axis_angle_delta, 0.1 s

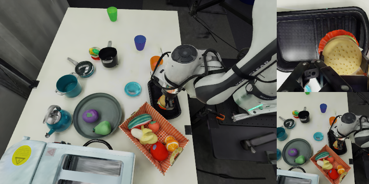R 428 49 91, -1 -1 -100, -11 99 -1, 62. Camera 551 340 746, 2 -45 -89, -100 -5 0

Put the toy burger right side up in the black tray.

position: -0.1 0.3 -2.4; rotation: 0.39 -0.73 -0.57 1.5; gripper: 2.3
